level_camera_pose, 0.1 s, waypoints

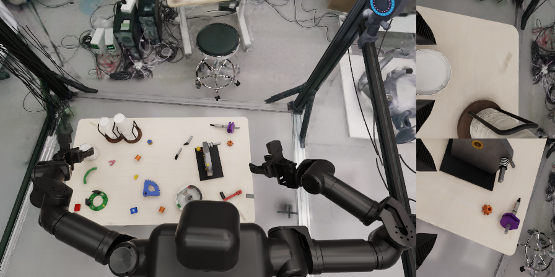R 217 1082 326, -37 81 45, 88 15 45, 76. L -658 1232 440, 0 81 58, 100 0 -1, 68. Camera 1288, -1 93 38, 100 1 0
R554771331463581545588515545076 L335808360500581558600500499068

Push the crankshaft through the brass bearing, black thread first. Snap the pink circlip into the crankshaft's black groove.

R553772335457575550582510557035 L336808360501581559600500499074
